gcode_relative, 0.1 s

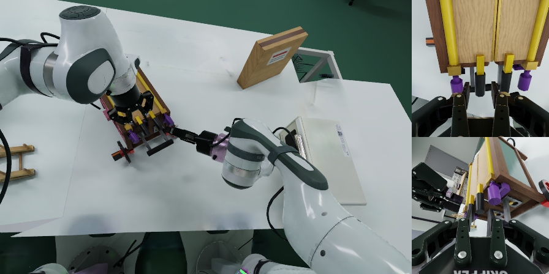R 474 4 230, 41 86 -29, 27 -42 -87, 33. L 487 100 258, -10 -23 -97, 55 -82 14, 35. Camera 150 11 868, 43 -18 -89, -2 -98 19

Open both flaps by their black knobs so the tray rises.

T1 G91 G1 X1.8 Y5.3 Z-1.4 A0.0 B0.0 C0.0 S33.1
T2 G91 G1 X-0.5 Y-1.2 Z-5.8 A0.0 B0.0 C0.0 S35.3
